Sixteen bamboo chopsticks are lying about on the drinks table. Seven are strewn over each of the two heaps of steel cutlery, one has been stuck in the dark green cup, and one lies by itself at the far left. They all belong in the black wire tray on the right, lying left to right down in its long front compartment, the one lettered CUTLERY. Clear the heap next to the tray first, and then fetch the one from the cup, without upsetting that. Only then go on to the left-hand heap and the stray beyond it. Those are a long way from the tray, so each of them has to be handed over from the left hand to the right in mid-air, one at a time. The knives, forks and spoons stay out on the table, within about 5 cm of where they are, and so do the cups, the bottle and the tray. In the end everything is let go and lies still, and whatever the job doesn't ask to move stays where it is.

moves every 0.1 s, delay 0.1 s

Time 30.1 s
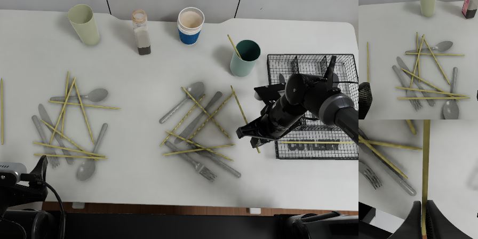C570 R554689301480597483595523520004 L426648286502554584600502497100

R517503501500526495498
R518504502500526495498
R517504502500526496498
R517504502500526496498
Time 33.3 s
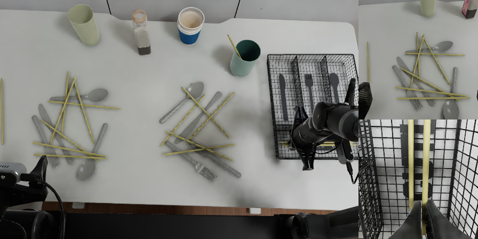C570 R583707304501600499502499400004 L426648286502554584600502497100

R502515494
R501512494
R501509494
R501507494
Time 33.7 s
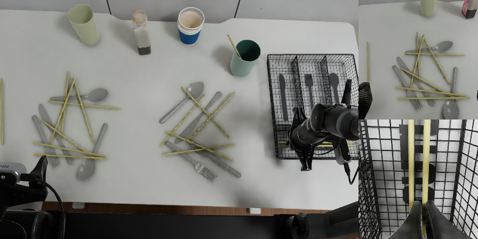C570 R583710304501600499502499400004 L426648286502554584600502497100

R501506494
R501506493
R501505495
R501502497499501500514
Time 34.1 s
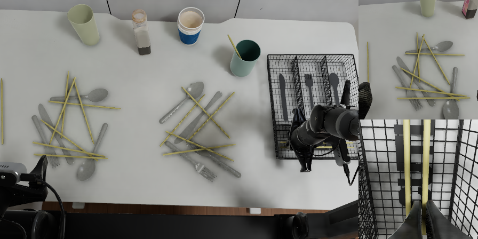C570 R583711303501600498502498400004 L426648286502554584600502497100

R501500499500500500512
R501500499500500500507
hold
hold
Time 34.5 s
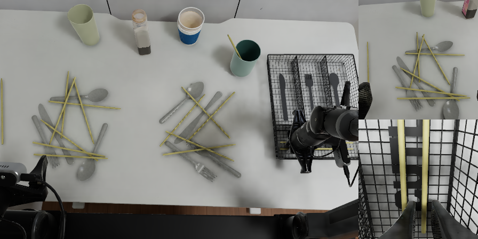C570 R584711302501600497501497400014 L426648286502554584600502497100

hold
hold
R500483500
R500467500
R493456500500494500500
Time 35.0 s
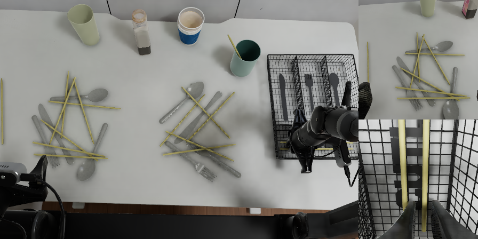C570 R584709302501600498501498400014 L426648286502554584600502497100

R487453502500488500500
R481465502500481500500
R478476502500477500500
R476486503500475500500
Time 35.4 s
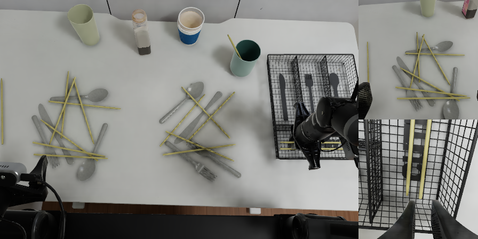C570 R580697302502600498514497401014 L426648286502554584600502497100

R476489504501474500500
R477490504501474500500
R477491504501473500500
R477492505501473500500
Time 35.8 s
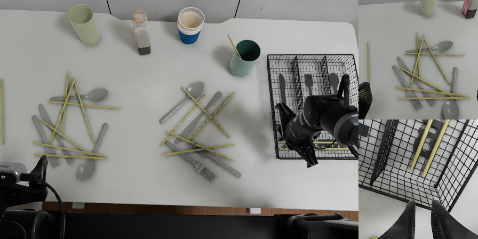C570 R573695302502600497540496409014 L426648286502554584600502497100

R477493505501473500500
R477494505501473500500
R477495504500473500500
R476497503500473500500
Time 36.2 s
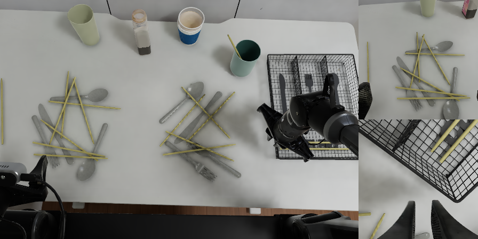C570 R566694303502600499565498424014 L426648286502554584600502497100

R476498502500473500500
R476499502500473500500
R476499503500473500500
R476498504500473500500
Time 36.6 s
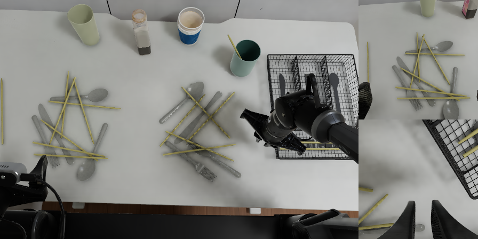C570 R560694303503600499584497446014 L426648286502554584600502497100

R476498504500473500500
R476498504500473500500
R476498503500473499500
R475498502500473499500
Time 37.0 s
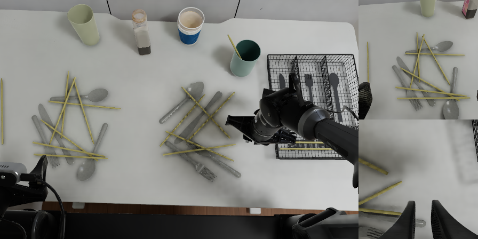C570 R553694305502600500596498472014 L426648286502554584600502497100

R476499502499473499500
R476499502499473500500
R476498502500472500500
R475498502500472500500
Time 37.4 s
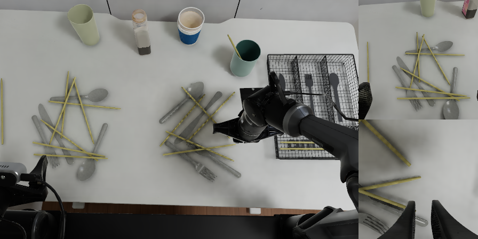C570 R546695305503600500600497501014 L426648286502554584600502497100

R474498502500473500500
R475498502500473500500
R475498502499473500500
R475498502499473500500
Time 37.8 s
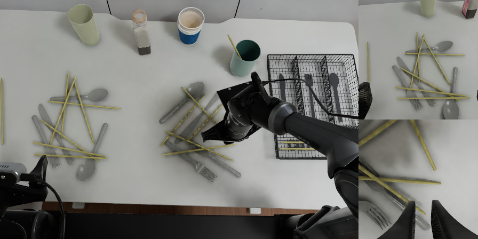C570 R538695306503600501595497530014 L426648286502554584600502497100

R475498501500473500500
R475498500500473500500
R475499501500473500500
R475498501500473500500
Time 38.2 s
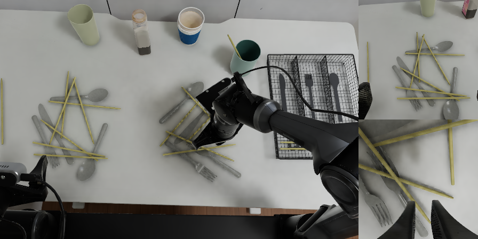C570 R531696307503600501582498557014 L426648286502554584600502497100

R475498501500473500500
R474498501500473500500
R475498501499474500500
R482498501500481500500
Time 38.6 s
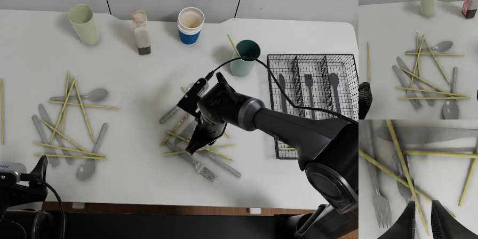C570 R524696308502600501563498578014 L426648286502554584600502497100

R484498500500486500500
R485497499500490500500
R484497500500491500500
R486497500500492500500
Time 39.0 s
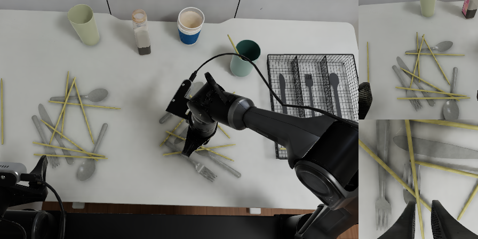C570 R520697308502600501551498586014 L426648286502554584600502497100

R487497500500492500500
R487497500500492500500
R486497500500492500500
R489497500500494500500
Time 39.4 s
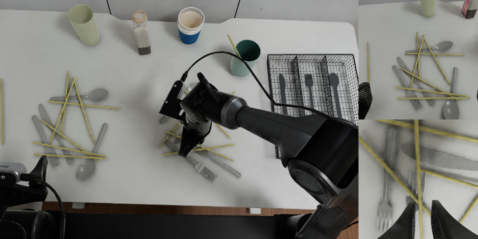C570 R516697309502600501545498589014 L426648286502554584600502497100

R492497499500496500500
R495497499
R495497499
R495497500
R495497500
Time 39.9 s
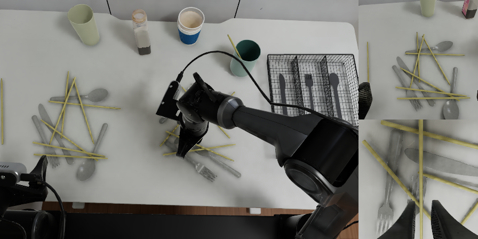C570 R515697309503600501542498591014 L426648286502554584600502497100

R496497500
R498498499
hold
hold
